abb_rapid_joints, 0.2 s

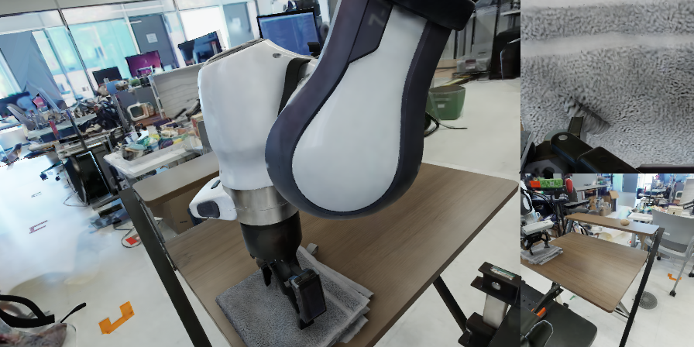R joints 14 49 12 -109 -24 157 -39, 541 276 16, 2 0 -100, -99 12 -2, 88. Camera 274 425 361, 79 -45 -40, -56 -80 -21
MoveAbsJ [13.9,49.1,11.7,-108.5,-24.0,156.5,-39.3], vmax, fine, tool0;
g_MoveTo 88.3;

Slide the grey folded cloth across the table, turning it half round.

MoveAbsJ [11.3,49.2,12.5,-109.7,-23.2,156.3,-41.4], vmax, fine, tool0;
g_MoveTo 88.6;
